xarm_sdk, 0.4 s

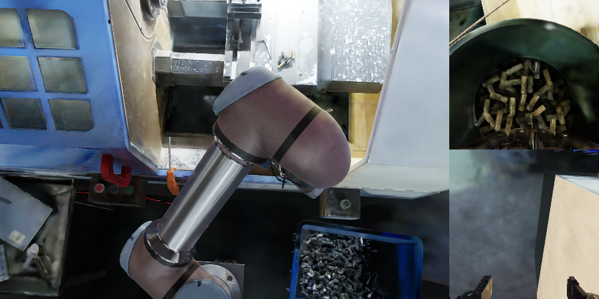R 376 -438 735, 48 0 -88, -2 100 -1, 87. L 472 195 68, 0 0 -100, -97 23 0, 7. Camera 146 307 1351, 22 6 -97, 7 -100 -5
right.set_servo_cartesian([376.2, -438.5, 735.1, -179.5, 28.7, -178.6])
right.set_gripper_position(846)
left.set_servo_cartesian([472.5, 195.1, 68.5, 180.0, 0.1, -103.6])
left.set_gripper_position(65)

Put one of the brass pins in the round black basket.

left.set_servo_cartesian([472.7, 194.9, 67.6, 179.9, 0.1, -103.5])
left.set_gripper_position(38)
